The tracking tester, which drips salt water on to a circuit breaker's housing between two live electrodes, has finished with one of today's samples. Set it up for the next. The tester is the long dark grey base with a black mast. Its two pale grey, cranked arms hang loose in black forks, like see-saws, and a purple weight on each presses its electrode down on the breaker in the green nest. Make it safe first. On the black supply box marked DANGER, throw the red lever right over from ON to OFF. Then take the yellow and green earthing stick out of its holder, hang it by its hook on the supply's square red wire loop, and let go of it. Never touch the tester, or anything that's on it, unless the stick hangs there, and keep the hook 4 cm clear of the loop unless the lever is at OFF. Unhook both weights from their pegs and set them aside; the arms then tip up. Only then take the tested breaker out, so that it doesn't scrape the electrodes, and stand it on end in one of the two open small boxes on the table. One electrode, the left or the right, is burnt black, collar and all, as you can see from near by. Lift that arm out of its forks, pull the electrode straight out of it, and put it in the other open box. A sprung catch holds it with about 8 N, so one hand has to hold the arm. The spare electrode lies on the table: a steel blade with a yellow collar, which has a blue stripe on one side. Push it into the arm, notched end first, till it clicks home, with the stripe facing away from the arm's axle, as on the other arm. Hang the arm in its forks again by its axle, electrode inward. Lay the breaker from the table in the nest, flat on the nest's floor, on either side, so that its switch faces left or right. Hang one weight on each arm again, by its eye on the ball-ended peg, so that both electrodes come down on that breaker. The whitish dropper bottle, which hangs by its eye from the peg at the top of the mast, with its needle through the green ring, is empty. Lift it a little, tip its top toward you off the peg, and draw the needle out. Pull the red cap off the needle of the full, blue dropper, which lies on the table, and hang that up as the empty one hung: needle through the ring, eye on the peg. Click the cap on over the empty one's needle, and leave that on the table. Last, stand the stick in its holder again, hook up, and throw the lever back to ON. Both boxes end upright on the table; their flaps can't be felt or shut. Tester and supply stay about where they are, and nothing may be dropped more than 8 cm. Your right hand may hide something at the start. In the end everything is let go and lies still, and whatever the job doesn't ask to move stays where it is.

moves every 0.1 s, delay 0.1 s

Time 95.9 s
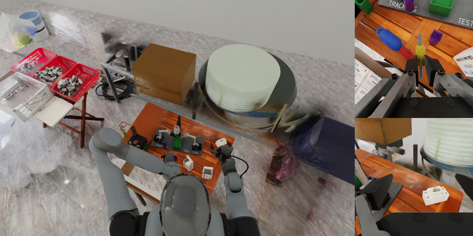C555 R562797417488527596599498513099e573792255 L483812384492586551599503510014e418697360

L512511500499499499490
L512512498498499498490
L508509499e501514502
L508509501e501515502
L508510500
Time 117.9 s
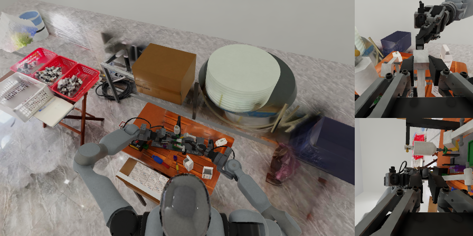C555 R513780406420510559513599501014e620771284 L501781407597522489488503401024e395716347

R520501494498501491490e522476496
R513503491497502485490e522474499
R507501488498501483490
R505502487497500483490
R506502488497500483490
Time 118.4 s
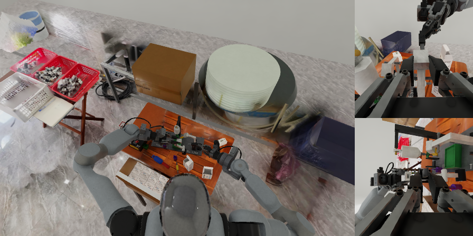C555 R522784403426530561534594496014e629761283 L501781407597522489489503401024e395716347

R506501488497500483490
R505503487497500483490
R506502487497499483490
R506503486496499483490
R507503487496499483490
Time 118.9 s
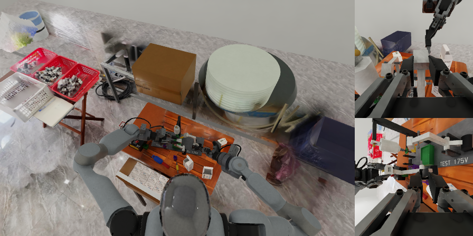C555 R527787397441556558563577489014e632755287 L501782407597522489488503401024e395716347

R506504487496498484490
R506505487496497484490
R507506486495497484490
R507506485495497484490
R508506486495497484490e490505524
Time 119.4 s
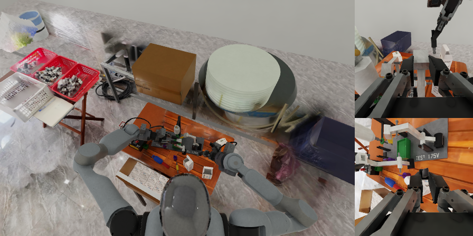C555 R533791392459575551582556484014e632754296 L501782407597522489488503401024e395716347

R508507485494497484490e491501527
R508507485494497484490
R509508484494497484490
R508509484494497485490e497484530
R507508486494497488490e506462533
